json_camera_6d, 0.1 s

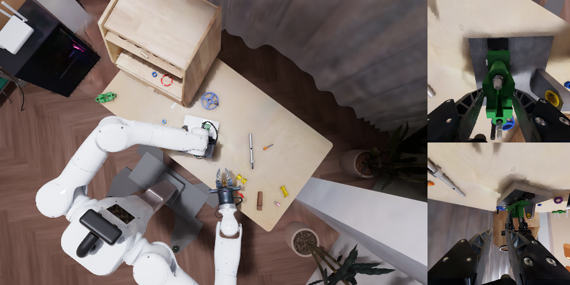R 43 137 1111, -7 -91 41, -100 9 3, 24. L -56 -29 1190, 4 -10 99, -97 -23 1, 44. Camera 1280, 0 -5 -100
{"right": {"position": [0.043, 0.137, 1.111], "rotation": [0.062, 0.403, 0.913, -0.995, 0.091, 0.028], "gripper": 0.024}, "left": {"position": [-0.056, -0.029, 1.190], "rotation": [-0.223, 0.970, 0.101, -0.974, -0.225, 0.013], "gripper": 0.044}}

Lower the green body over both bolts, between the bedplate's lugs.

{"right": {"position": [0.043, 0.137, 1.111], "rotation": [0.062, 0.402, 0.913, -0.995, 0.091, 0.027], "gripper": 0.024}, "left": {"position": [-0.056, -0.029, 1.193], "rotation": [-0.224, 0.971, 0.085, -0.974, -0.227, 0.018], "gripper": 0.000}}
